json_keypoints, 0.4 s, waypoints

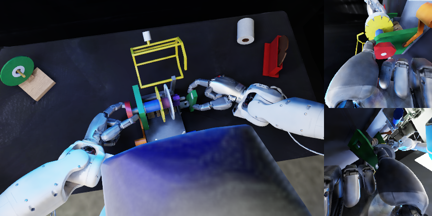R 383 -101 79, -11 81 -58, -99 -13 0, 41, tips -50 -70 202, -49 -123 203, -26 -75 100, -5 -78 94, 13 -85 83. L 346 112 119, 28 -92 -26, 61 38 -70, 69, tips -52 59 199, -54 142 200, -25 76 99, -4 78 94, 15 84 84. Camera 175 37 814, 25 -3 -97, -13 -99 0
{"right": {"points": [395.7, -197.8, 148.4, 412.8, -96.6, 79.2, 352.9, -104.7, 79.0], "thumb": [-50.5, -69.5, 202.5], "index": [-48.6, -122.9, 202.7], "middle": [-25.7, -75.4, 100.1], "ring": [-4.7, -78.0, 93.8], "little": [13.4, -84.8, 83.3]}, "left": {"points": [312.8, 223.0, 150.2, 373.3, 129.3, 87.7, 319.6, 95.3, 149.3], "thumb": [-52.3, 58.9, 199.1], "index": [-54.1, 142.2, 199.8], "middle": [-24.6, 76.4, 99.2], "ring": [-4.3, 78.5, 94.1], "little": [14.8, 84.1, 84.0]}}

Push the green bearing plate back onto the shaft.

{"right": {"points": [393.5, -173.3, 148.1, 390.0, -74.7, 79.1, 370.1, -77.4, 79.1], "index": [-48.5, -122.5, 202.7]}, "left": {"points": [312.5, 223.0, 150.7, 369.6, 127.2, 91.8, 322.5, 97.3, 146.0], "thumb": [-52.3, 58.7, 199.1], "index": [-53.9, 141.7, 199.8]}}
